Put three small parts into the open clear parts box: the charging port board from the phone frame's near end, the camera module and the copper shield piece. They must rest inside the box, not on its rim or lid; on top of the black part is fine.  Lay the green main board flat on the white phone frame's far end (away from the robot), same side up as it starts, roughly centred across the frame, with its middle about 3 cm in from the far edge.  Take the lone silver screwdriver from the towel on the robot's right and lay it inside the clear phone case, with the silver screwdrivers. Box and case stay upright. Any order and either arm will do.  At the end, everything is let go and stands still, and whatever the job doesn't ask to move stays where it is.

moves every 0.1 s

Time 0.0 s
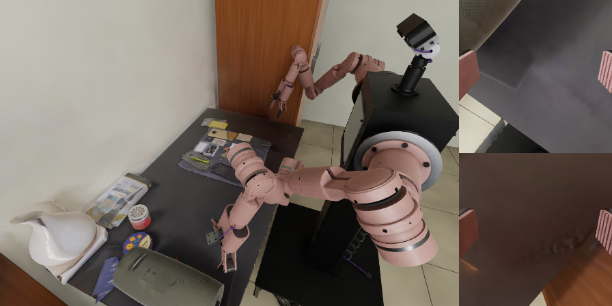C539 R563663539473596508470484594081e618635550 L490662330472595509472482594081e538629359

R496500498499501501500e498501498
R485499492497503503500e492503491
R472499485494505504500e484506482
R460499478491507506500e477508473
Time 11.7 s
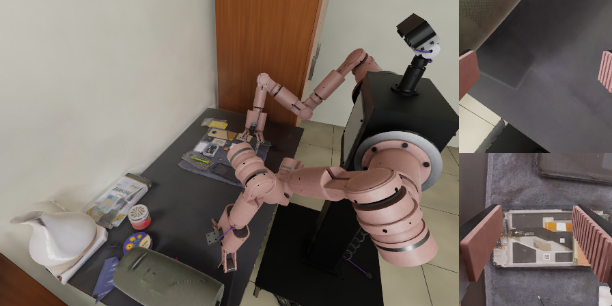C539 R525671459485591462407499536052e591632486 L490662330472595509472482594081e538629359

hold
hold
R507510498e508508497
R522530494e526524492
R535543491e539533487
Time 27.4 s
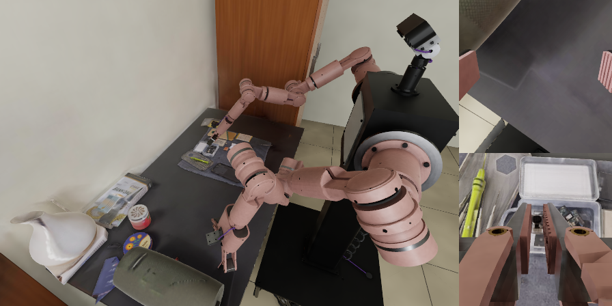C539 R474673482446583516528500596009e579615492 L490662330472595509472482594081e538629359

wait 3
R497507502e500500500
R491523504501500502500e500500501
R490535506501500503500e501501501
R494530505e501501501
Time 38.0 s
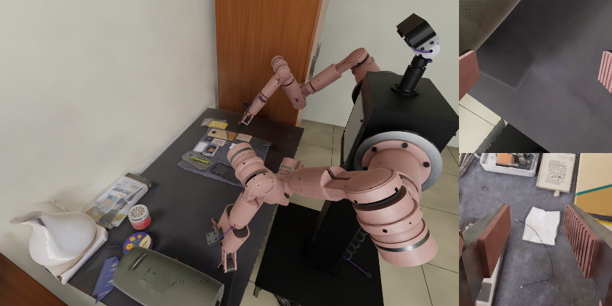C539 R512655493448585510518500598041e590630514 L490662330472595509472482594081e538629359

R504497501
hold
hold
R503504500e503503501
R509514502499499500500e511512502
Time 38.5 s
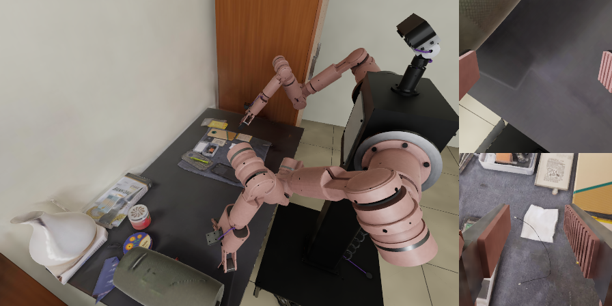C539 R514656493448585509518500598041e592632514 L490662330472595509472482594081e538629359

R517526505e522523504
R525535507499500499500e533530504
R533540509e543534504
R541542510e552535505
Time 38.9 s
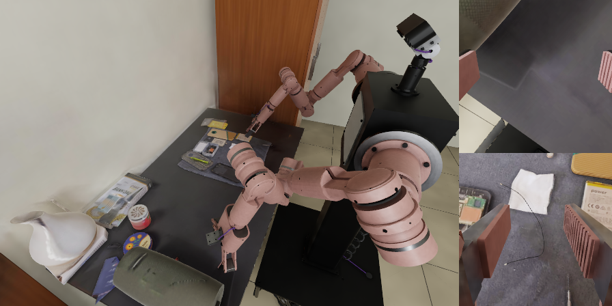C539 R525670496448585508517502598041e606644516 L490662330472595509472482594081e538629359

R546540510e558533504
R548535509e560527503
R547529507501500500500e557521502
R542522506e551514501
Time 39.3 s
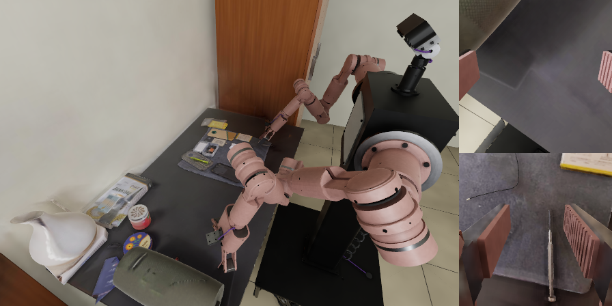C539 R544683499447585508518501598041e628655517 L490662330472595509472482594081e538629359

R534516504e539509500
R521509502501500499500e522504499
R509504500e507501499
R502500499
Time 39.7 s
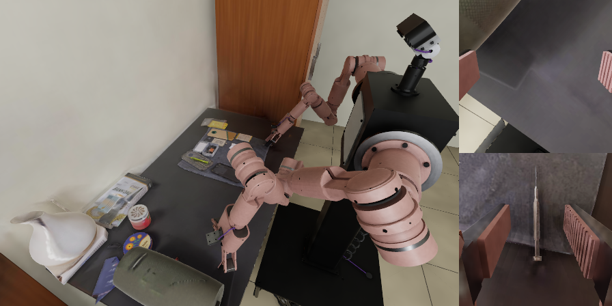C539 R551687501448585509518500598041e638657517 L490662330472595509472482594081e538629359

hold
hold
hold
R500501500500498500476
R500502500500497500476
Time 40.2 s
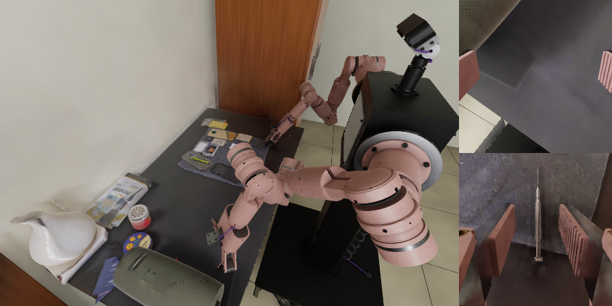C539 R551686500448585509517500599026e638657517 L490662330472595509472482594081e538629359

R500502500501499500484
R500502499
R500502499e499498507
R500502500e499498509
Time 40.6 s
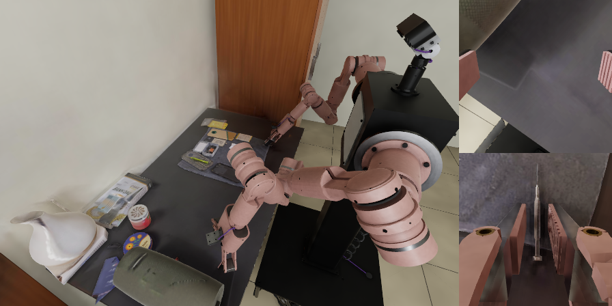C539 R551687500448585509517499599017e639656518 L490662330472595509472482594081e538629359

R500502500
R500502499
R500502500
R500502500
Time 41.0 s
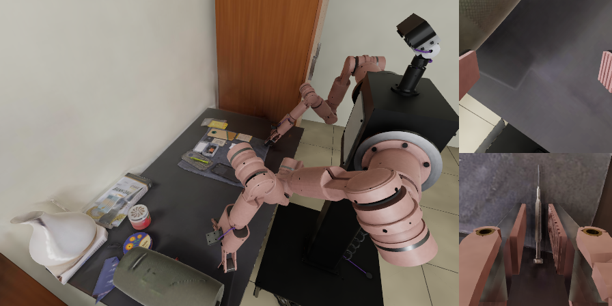C539 R550688500447584509516499599017e639656520 L490662330472595509472482594081e538629359

R500503499
R500502499e499498508
R501502500e498497510
R500500500
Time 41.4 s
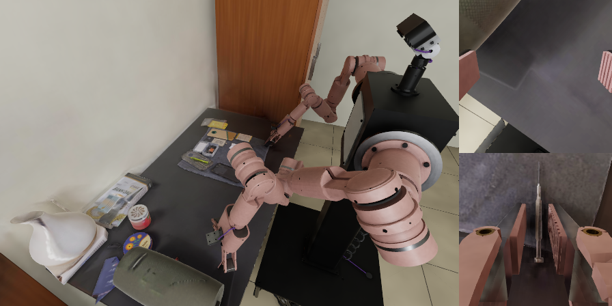C539 R551689500447584509516500599017e639656521 L490662330472595509472482594081e538629359

R500500500
hold
R501500500
R501498500
hold
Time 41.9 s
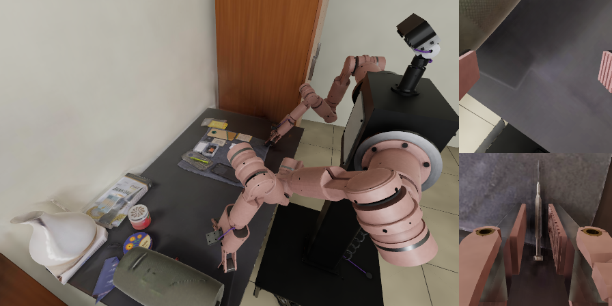C539 R551689500447585509516500599017e639655522 L490662330472595509472482594081e538629359

hold
hold
hold
R500500500500500500488
R500500500500500500488
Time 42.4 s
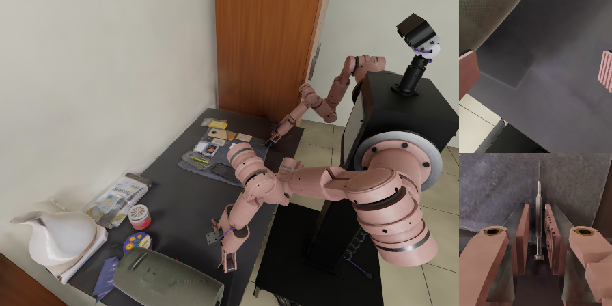C539 R551689500447585509516500599008e639655522 L490662330472595509472482594081e538629359

R500501500500500500493
hold
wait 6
R500492500
R500484499
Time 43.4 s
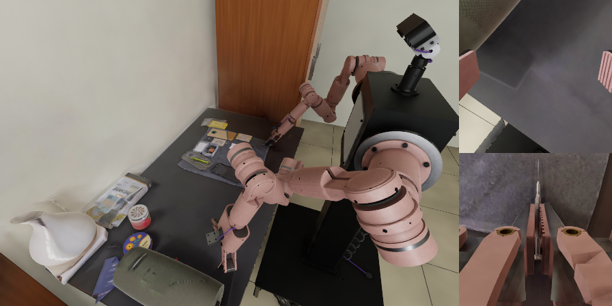C539 R552687501448585509517499599003e636655521 L490662330472595509472482594081e538629359

R482476494498503503500
R466473489495505505500
R458470485494505505500e456491485
R457469485495505505500e455487484
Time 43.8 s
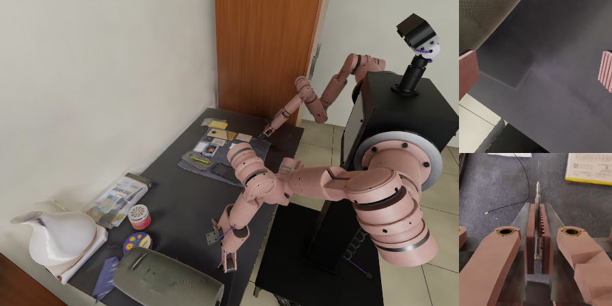C539 R538675496443582508523506597003e622653516 L490662330472595509472482594081e538629359

R456468485495505505500
R457468485494505505500
R457468484495505505500
R457468484495506505500
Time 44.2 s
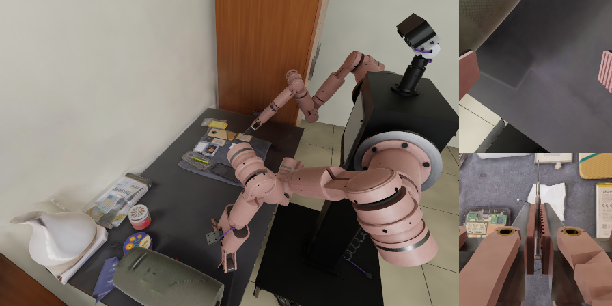C539 R520662490439579507530515594003e606646507 L490662330472595509472482594081e538629359

R457468484494505505500
R457469485494505505500
R463472487495505505500
R468476488495505504500
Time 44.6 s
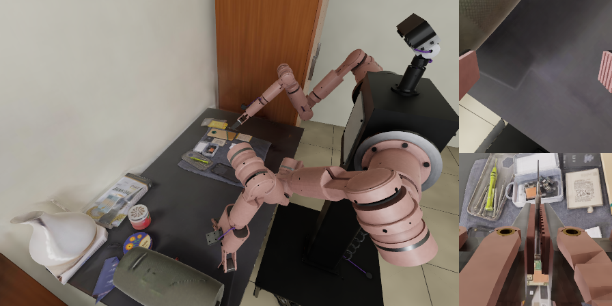C539 R503651485434575506536525590003e596638500 L490662330472595509472482594081e538629359

R483487493497503502500
R496496497
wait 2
R499500500e500500500
R494502499e499499499
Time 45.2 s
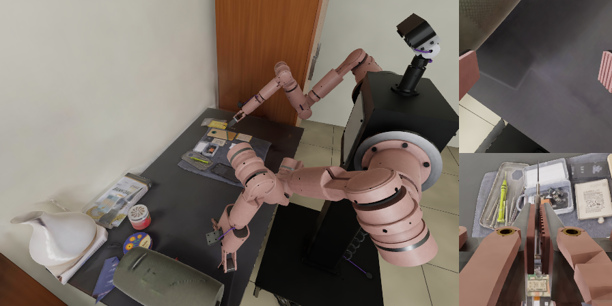C539 R499648483432574505537527589003e593636497 L490662330472595509472482594081e538629359

R488503498e497497499
R483505496e495495498
R478507495e494493497
R475509493e493491497
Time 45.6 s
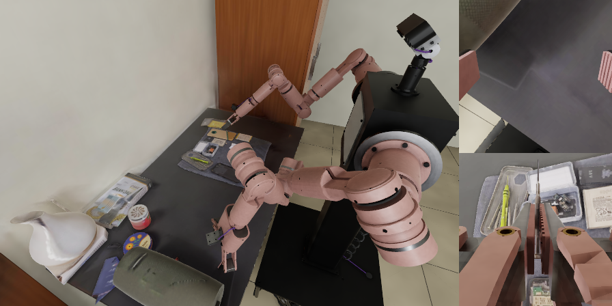C539 R491651482433574505537527589003e591634496 L490662330472595509472482594081e538629359

R473510492499500500500e491490496
R472513492e491489496
R471516491e490487495
R471517490e489485494
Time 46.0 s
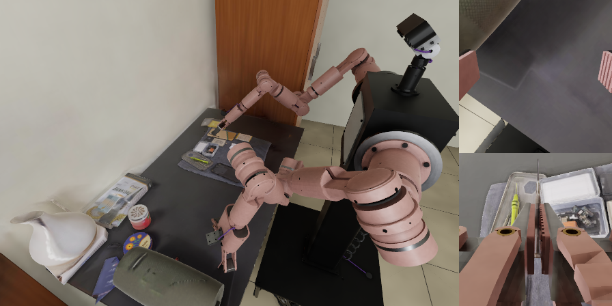C539 R479657479433574505537528588003e587629495 L490662330472595509472482594081e538629359

R472519490e489484494
R475521491500499499500e490484494
R478522491e490483493
R480523491501499499500e490483493
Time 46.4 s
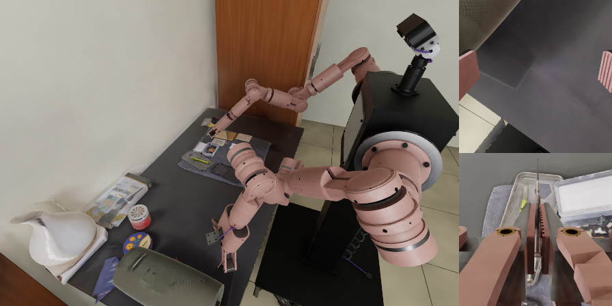C539 R468666475433574504536528589003e583623492 L490662330472595509472482594081e538629359

R483524492e491483494
R486523493502500500500e492484494
R490522494e493485494
R493520495501499499500e494486494
